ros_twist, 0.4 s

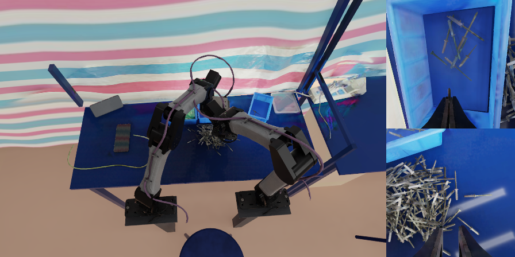R 276 -105 93, 32 -16 -93, -34 -94 4, 13. L 420 -48 70, 23 -18 -96, -97 6 -24, 1. Camera -172 44 973, 48 -1 -88, -6 -100 -2

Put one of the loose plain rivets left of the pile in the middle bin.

right_twist: {linear: {x: -0.084, y: 0.116, z: -0.018}, angular: {x: -0.24, y: -0.28, z: -0.03}}
right_gripper: {position: 0.015}
left_twist: {linear: {x: 0.005, y: -0.004, z: -0.047}, angular: {x: -0.01, y: 0.00, z: 0.00}}
left_gripper: {position: 0.000}
